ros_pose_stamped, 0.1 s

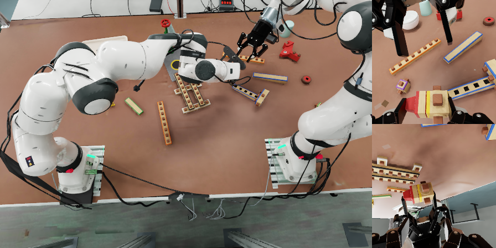R 399 -285 249, -62 58 -53, -73 -68 11, 58. L 372 -233 182, 51 -47 -72, -78 -60 -16, 64. Camera -257 11 1030, 39 -1 -92, -5 -100 -1
right_pose: {position: {x: 0.3986, y: -0.2850, z: 0.2495}, orientation: {x: -0.792, y: 0.373, z: 0.461, w: 0.149}}
right_gripper: {position: 0.0577}
left_pose: {position: {x: 0.3722, y: -0.2329, z: 0.1821}, orientation: {x: 0.819, y: -0.436, z: 0.360, w: 0.096}}
left_gripper: {position: 0.0639}

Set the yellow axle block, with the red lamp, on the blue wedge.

right_pose: {position: {x: 0.3921, y: -0.3065, z: 0.2396}, orientation: {x: -0.841, y: 0.310, z: 0.411, w: 0.166}}
right_gripper: {position: 0.0575}
left_pose: {position: {x: 0.3869, y: -0.2601, z: 0.1378}, orientation: {x: 0.843, y: -0.375, z: 0.361, w: 0.136}}
left_gripper: {position: 0.0236}
